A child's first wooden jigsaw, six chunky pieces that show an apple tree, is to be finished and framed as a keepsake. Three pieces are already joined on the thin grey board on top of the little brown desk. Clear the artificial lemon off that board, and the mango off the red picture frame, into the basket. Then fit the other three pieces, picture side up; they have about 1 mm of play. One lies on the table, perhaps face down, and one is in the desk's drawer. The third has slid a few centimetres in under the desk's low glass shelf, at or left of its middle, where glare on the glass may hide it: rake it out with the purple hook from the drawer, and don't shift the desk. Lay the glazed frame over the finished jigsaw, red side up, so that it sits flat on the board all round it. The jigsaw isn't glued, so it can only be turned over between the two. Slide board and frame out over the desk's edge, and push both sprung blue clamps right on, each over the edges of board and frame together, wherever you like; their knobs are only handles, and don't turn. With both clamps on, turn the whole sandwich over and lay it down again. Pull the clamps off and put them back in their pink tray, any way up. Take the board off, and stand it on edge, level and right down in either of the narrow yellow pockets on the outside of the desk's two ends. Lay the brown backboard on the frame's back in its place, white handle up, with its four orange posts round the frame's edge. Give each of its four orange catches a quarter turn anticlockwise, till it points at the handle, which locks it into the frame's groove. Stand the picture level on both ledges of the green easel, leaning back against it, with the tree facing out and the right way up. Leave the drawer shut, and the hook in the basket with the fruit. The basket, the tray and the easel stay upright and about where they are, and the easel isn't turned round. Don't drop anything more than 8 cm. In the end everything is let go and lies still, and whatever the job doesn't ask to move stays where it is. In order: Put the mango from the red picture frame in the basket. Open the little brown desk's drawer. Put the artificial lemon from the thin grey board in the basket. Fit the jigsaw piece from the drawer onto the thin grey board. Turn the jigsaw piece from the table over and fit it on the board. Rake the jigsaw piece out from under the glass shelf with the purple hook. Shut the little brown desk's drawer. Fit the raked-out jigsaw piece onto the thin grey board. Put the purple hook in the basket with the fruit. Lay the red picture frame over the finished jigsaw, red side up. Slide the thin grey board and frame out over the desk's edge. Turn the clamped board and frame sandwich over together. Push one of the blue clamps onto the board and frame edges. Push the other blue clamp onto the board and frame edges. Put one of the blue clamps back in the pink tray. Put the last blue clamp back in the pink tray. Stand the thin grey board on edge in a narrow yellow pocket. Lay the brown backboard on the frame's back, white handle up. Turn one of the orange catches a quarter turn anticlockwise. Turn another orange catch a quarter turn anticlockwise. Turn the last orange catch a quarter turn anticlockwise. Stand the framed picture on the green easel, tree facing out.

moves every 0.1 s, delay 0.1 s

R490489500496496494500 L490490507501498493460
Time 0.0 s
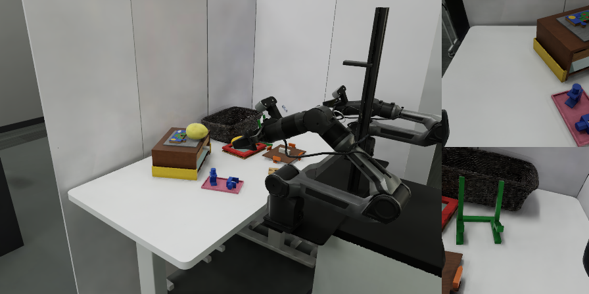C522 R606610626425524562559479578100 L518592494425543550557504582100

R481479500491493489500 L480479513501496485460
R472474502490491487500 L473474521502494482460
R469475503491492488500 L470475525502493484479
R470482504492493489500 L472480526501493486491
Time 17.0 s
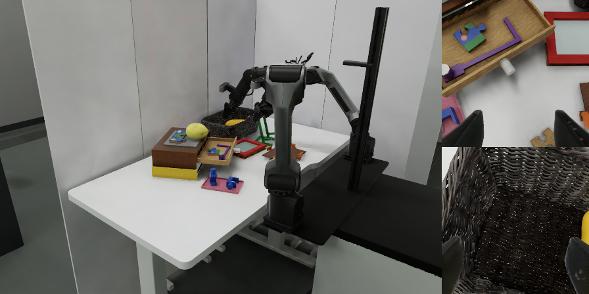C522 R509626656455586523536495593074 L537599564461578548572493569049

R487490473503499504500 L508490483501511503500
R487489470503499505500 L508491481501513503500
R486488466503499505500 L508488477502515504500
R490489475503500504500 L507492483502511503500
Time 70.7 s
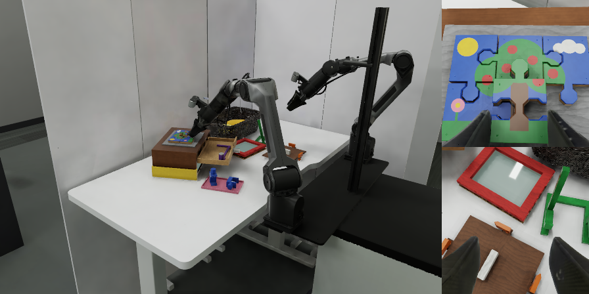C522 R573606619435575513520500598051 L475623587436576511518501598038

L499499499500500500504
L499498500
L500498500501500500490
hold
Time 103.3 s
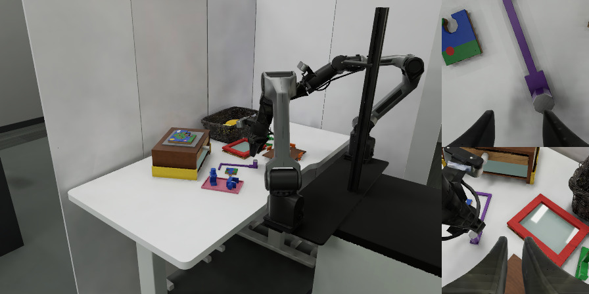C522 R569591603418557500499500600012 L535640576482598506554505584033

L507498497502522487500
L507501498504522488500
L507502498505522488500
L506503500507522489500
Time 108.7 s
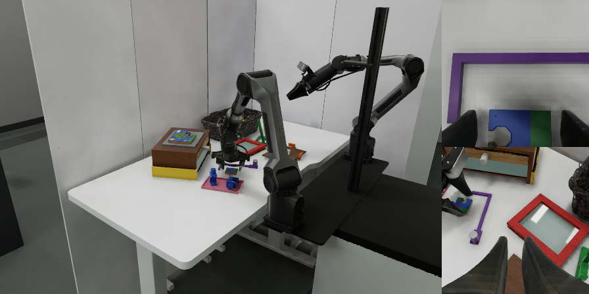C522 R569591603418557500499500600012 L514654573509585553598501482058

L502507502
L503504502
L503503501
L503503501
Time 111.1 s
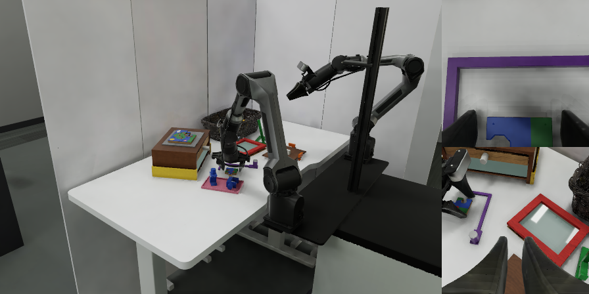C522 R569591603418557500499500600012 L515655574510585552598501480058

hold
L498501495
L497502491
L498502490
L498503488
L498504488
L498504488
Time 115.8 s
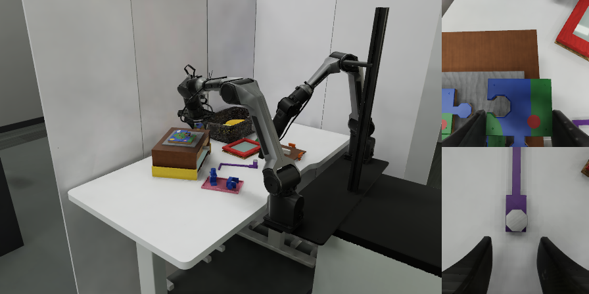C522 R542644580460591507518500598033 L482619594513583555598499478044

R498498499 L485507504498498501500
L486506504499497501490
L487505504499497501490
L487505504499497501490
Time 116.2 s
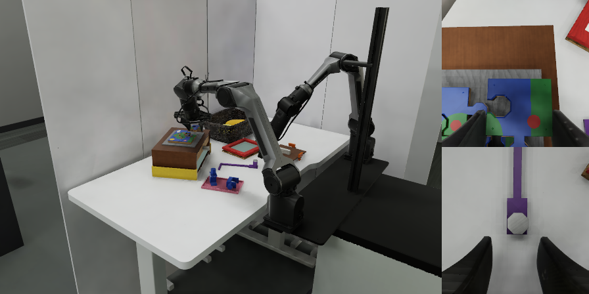C522 R541643580459591507518500598033 L479620595513584553598499479044

L487505504499498502504
L490504503
L493502502499498501490
L494501502
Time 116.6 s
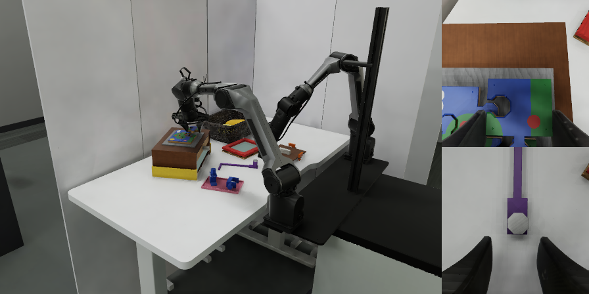C522 R541643580459591507518500598033 L477622595512584552598499480044

L495500502
L495501502500499501504
L495501502
L496501502500499501490
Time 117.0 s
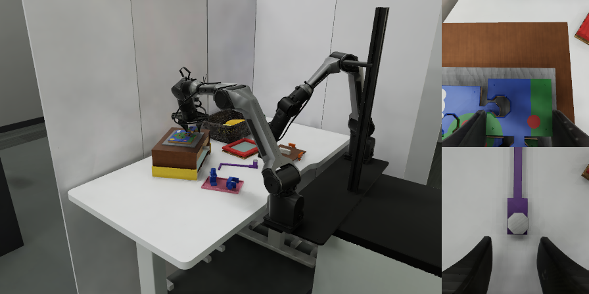C522 R541643580459591507518500598033 L476622595512585552598498480044

L497500501
hold
L499500501501500501504
hold
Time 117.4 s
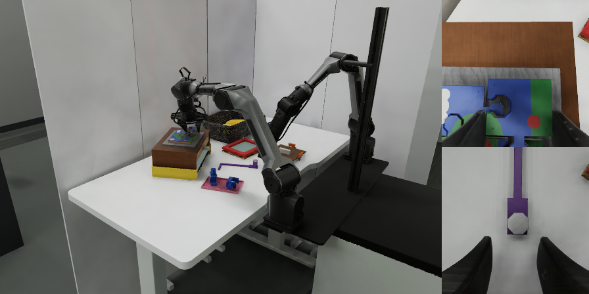C522 R541643580459591507518500598033 L476622596511585552598499481044

L499500500501500501490
hold
hold
L500499500500500500504
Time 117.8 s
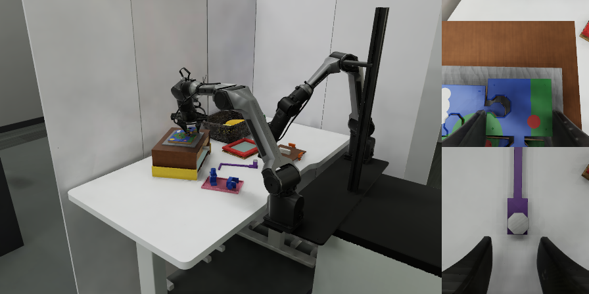C522 R541643580459591507518500598033 L476623596511585552598499482044

L500498500
L500497501500500500490
R494507503 L499498500
R489512505 L498499499501501500490
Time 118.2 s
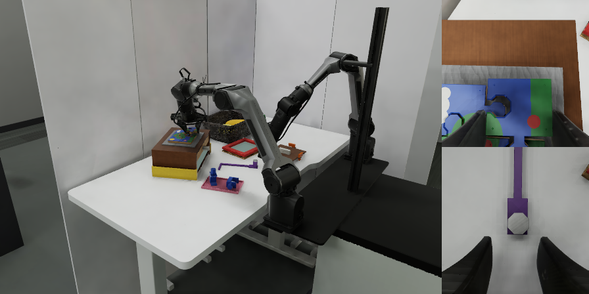C522 R541643580459591507518500598033 L475623596510585552598499482044

R487516506 L498500499500502500504
R488515507 L498500499
R491510506 L500500500500501499490
R494509504 L502502500
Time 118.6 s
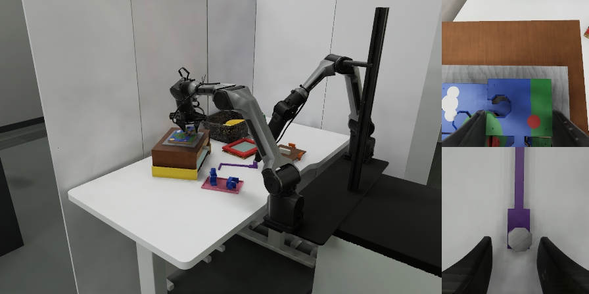C522 R538647580459591507517500598033 L474622595509585553598501481044

R496509503 L502503500
R497510503 L503503500499501498504
R498511504 L502503500
R498511504 L502502500500501499490
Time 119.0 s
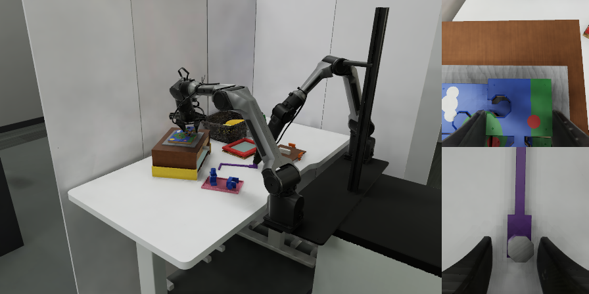C522 R537650580459591507516500599033 L474622595510585552598500480044

R499511504
R500509503
R501506503 L500500500500500500504
R502504504
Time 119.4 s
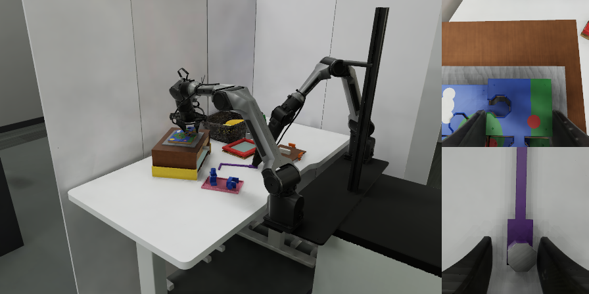C522 R536652580458591507516500599033 L475623596511584552598499480044

R502504503 L500500499500500500490
R502504503
R502504503
R502503503 L500501500500500500504
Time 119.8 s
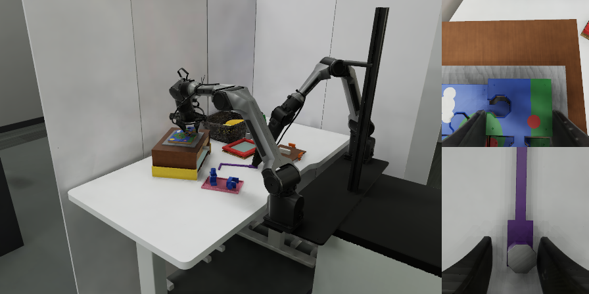C522 R536652580458591507517500599033 L474623595511584552598499480044

R502503503
R502502501 L500501500500500500490
hold
hold
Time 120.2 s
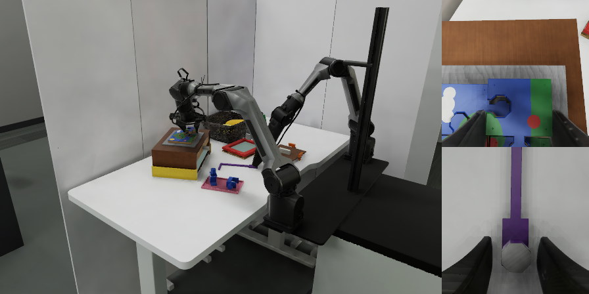C522 R536653581459591507517500599033 L474623595511585552598499480044

L500500500500499500504
hold
L500499500500500500490
L499498501
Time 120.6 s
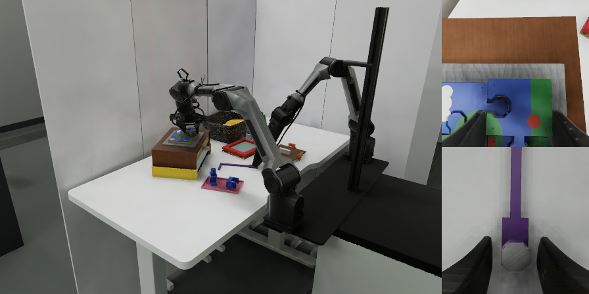C522 R536653581459591507517500599033 L475623595512585552598499480044

L499498501
R500500500500500500475 L498498501501499501504
R500500500500500500475 L497499501502498502500
R500485501501500500487 L497499501502498502490
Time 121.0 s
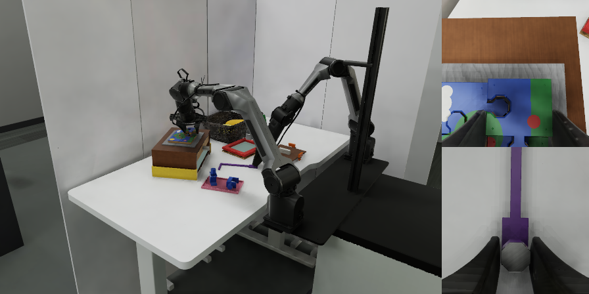C522 R536653581459591507517500599022 L475623595512585552598499480044

R500470502501500500492
R500461504501500500492 L500498500501500501504
R498457514501501500492 L500498500
R497460524 L500498500500500500490
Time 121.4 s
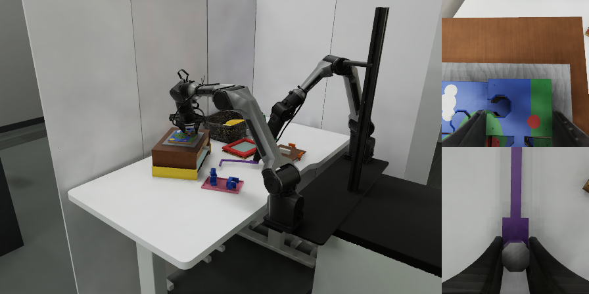C522 R537647582460591508517498599017 L474624595510584553598500481044

R497465531501501500490
R498469537501501499490
R499472539 L500499500500500500504
R500473539501501499490
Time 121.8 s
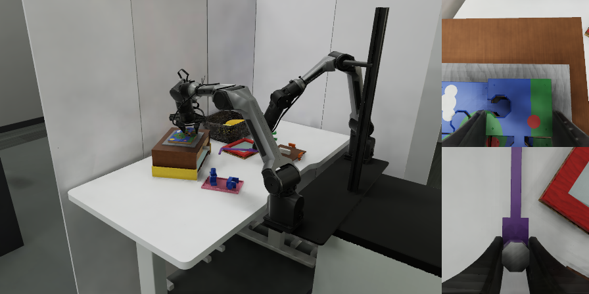C522 R537638592462592510517496598017 L474623595510584553598501481044

R503473539 L500499500500500500490
R504472539501500500490
R505471538
R504471539500498501490 L500499500500500500504
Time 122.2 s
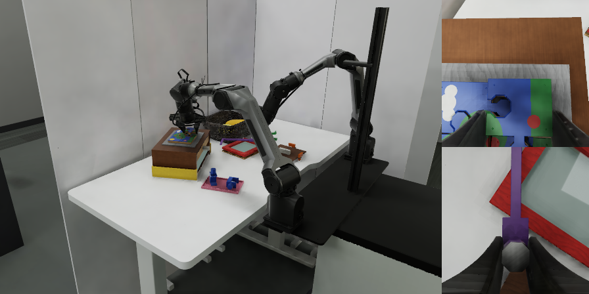C522 R538633605464593512518495598017 L474623595510584553598501481044

R502471539
R502473538500497501490 L500500500500500500490
R497475539499497501490 L501500499
R493478540499496501490
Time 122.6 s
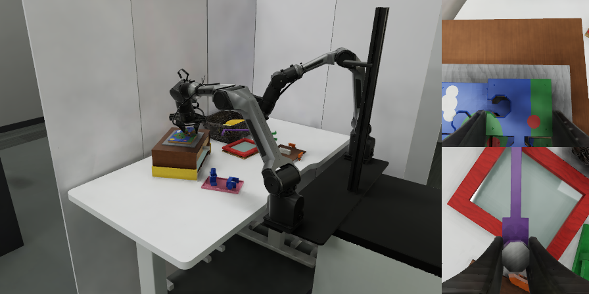C522 R539627618465593511516494599017 L474623595510584553598501481044

R490480539499496502490 L500500499500500500504
R488487539499496501490 L500502499
R486491539499496501490 L501503500499500500490
R485493538499495501490 L501502500
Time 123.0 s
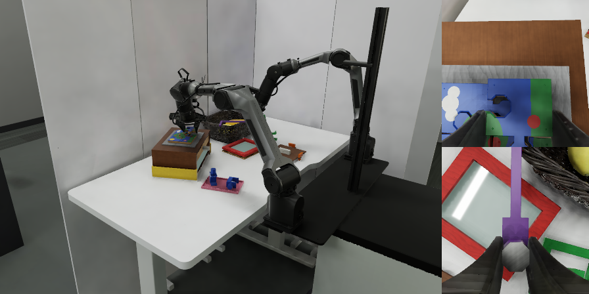C522 R536622632464593509512495599017 L474622595509584554598501481044

R486493539499495502490 L500502500
R488493540499495502490 L500502499500500500504
R489493540499495503490 L500502499
R491493541499494504490 L500502500500500500490
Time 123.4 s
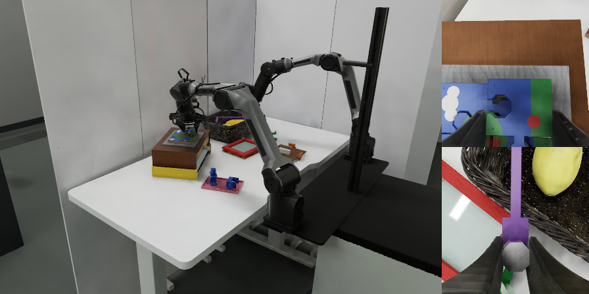C522 R533622644463593508509495600017 L474623595509584554598501481044

R493494541499494504490
R494494538499494504490
R496493526500495503490 L499499501500500500504
R498493521500495503490
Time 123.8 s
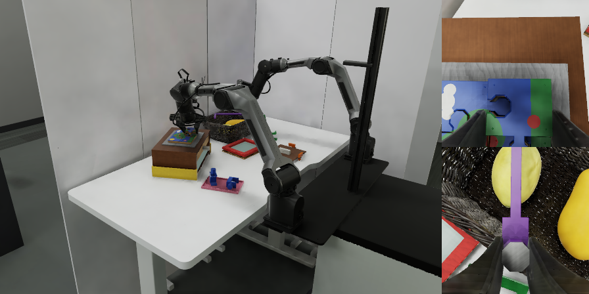C522 R530623660460592505503496600017 L474623595510584553598500481044

R498493518500496504490 L499499501500500500490
R498493517500496504490
R499493516500497504490
R499493512500497503490 L501502500500500500504
